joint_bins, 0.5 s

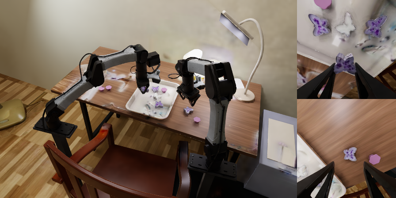R joints 33 106 82 -63 10 70, 312 -237 79, 12 -13 -98, -61 -79 3, 67. L joints -47 150 153 -90 0 18, 342 29 74, 4 -4 -100, -91 -42 -1, 46. Camera -608 -261 872, 72 20 -66, 27 -96 2

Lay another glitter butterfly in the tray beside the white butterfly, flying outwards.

129 129 123 134 128 128 176 129 122 105 142 127 129 92
